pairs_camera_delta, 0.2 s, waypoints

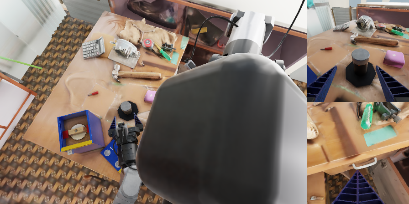R 160 -162 1017, -62 -25 74, 61 -75 26, 0. L -135 67 816, -18 -81 55, 98 -18 7, 89. Camera 889, 0 -32 -95

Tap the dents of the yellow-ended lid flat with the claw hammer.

R: position x=+1 y=+0 z=-34 rotation rx=+0.2 ry=-2.5 rz=-3.9 | L: position x=-1 y=+26 z=-7 rotation rx=-1.3 ry=-0.6 rz=-5.1 grip=+1
